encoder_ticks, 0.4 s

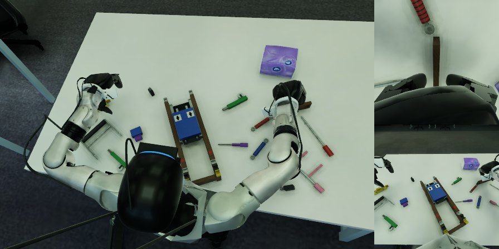R joints -81 -58 112 38 1 8 -9, 427 -291 52, 10 -24 -96, 92 38 0, 28, tips -29 69 128, -29 104 123, -56 44 53. L joints -54 91 -48 -6 -8 30 -27, 324 276 143, -1 -29 -96, 100 -2 0, 87, tips 33 32 121, 36 135 123, 53 40 49. Camera -98 -164 902, 42 21 -88, 20 -97 -14
1122,1392,3320,2481,2061,2134,1946,28,-29,69,128,-29,104,123,-56,44,53,1435,3078,1504,1978,1958,2393,1745,87,33,32,121,36,135,123,53,40,49

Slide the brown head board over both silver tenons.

1166,1424,3316,2539,2070,2119,1918,25,-29,68,128,-29,105,123,-56,44,53,1435,3078,1504,1978,1958,2393,1745,92,33,33,121,36,135,123,53,40,49
